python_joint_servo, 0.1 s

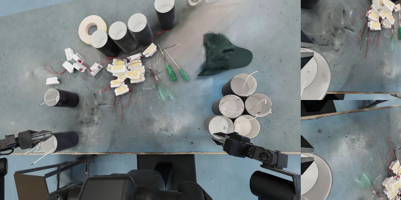R joints 68 -38 -75 -144 -29 23 82, 187 -356 171, 23 60 -77, 94 -34 1, 9. L joints 95 56 93 -111 43 -3 -83, 230 470 202, 17 -62 -76, -97 -26 -1, 9. Camera 284 -228 909, 12 20 -97, -6 -98 -21
right.servo_j([1.187, -0.655, -1.312, -2.522, -0.510, 0.403, 1.423])
right.gripper.move(0.009)
left.servo_j([1.660, 0.978, 1.622, -1.937, 0.748, -0.047, -1.451])
left.gripper.move(0.009)

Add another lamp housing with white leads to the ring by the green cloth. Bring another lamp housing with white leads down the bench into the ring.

right.servo_j([1.191, -0.652, -1.286, -2.516, -0.497, 0.386, 1.413])
right.gripper.move(0.000)
left.gripper.move(0.000)
